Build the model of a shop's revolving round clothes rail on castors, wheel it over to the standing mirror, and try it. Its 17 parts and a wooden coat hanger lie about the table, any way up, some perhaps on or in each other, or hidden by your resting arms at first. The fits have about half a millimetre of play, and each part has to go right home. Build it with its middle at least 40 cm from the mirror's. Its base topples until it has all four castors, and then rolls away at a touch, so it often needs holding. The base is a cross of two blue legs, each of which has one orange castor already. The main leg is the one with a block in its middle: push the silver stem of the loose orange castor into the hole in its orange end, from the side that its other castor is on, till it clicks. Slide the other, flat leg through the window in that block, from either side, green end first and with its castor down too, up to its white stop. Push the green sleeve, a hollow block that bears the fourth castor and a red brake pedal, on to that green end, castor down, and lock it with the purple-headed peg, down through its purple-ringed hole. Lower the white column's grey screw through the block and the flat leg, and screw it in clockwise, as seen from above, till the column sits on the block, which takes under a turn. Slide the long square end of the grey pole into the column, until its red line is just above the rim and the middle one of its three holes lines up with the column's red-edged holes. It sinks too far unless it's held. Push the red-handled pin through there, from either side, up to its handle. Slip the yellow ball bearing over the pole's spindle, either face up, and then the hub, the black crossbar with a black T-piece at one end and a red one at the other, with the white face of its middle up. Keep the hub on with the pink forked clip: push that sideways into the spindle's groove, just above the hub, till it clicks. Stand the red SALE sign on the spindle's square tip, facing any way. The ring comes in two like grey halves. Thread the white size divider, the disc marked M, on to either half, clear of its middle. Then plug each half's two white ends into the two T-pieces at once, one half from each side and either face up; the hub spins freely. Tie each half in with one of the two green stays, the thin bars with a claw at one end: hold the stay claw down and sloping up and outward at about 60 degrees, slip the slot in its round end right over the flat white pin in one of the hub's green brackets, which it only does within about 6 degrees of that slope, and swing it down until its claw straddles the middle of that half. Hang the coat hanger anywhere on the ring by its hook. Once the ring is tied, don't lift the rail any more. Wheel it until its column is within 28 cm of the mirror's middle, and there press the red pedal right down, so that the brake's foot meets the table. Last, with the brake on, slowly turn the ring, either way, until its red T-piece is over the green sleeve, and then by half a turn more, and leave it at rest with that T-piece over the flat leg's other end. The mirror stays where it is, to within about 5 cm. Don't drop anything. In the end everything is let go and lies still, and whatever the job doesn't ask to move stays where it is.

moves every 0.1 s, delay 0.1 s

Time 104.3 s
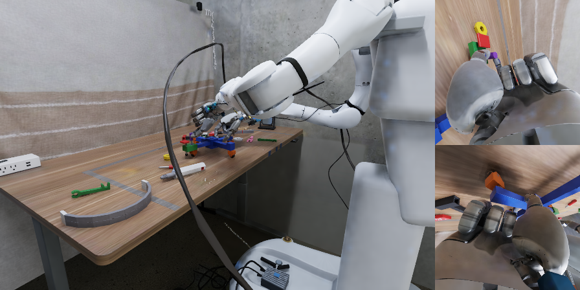C516 R506574527469589467573500431024e642542506 L474563496419555480472493596011e528510382

hold
hold
hold
L500500500
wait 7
L501500502
L502500504
L503500503
L503500501
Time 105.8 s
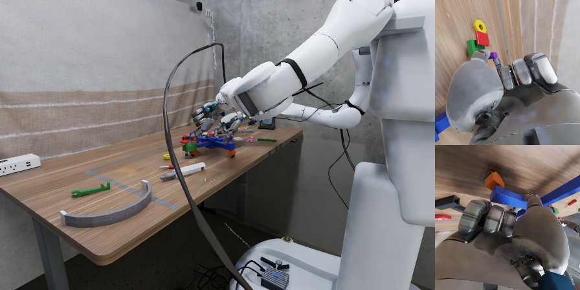C516 R506574527469589467573500431024e642542506 L475563497419555481472493596011e528511383

L504500499
L505501498
L503501498
hold
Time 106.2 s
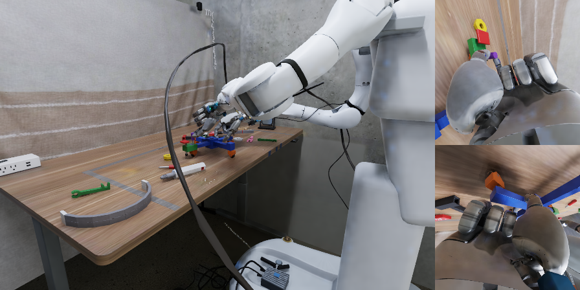C516 R506574527469589467573500431024e642542506 L476563497419555481472492596011e528511382

hold
hold
L500500500
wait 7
L500503500
L500506500
L500506500
L500500500
L500500500
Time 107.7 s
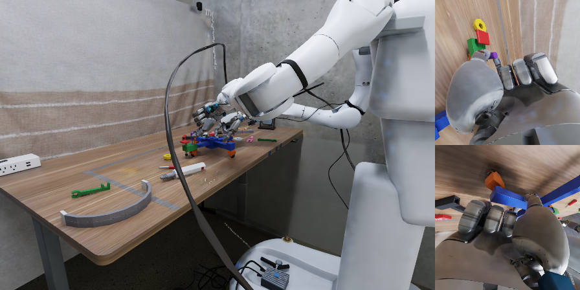C516 R506574527469589467572500431024e642542506 L475563497419555481472492596011e528511383

hold
hold
hold
L500498500
L500495500
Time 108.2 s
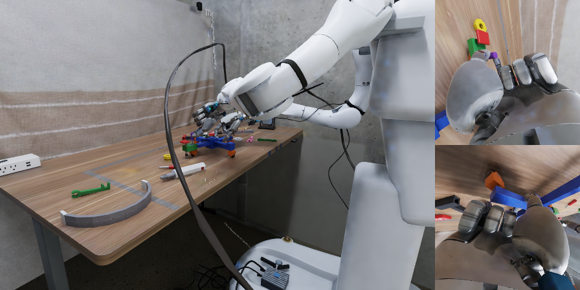C516 R506574527469589467572500431024e642542506 L475563497419555480472493596011e528511383

L500492500
L499490500
L498492501
L498495501
